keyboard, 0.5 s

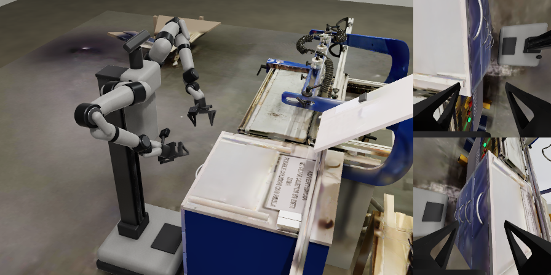R -124 1119 1488, 62 62 47, 78 -57 -27, 90. L -16 1102 1733, 14 94 -31, -92 25 32, 89. Camera 1166, 0 56 83, 100 0 0

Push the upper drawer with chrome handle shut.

esc
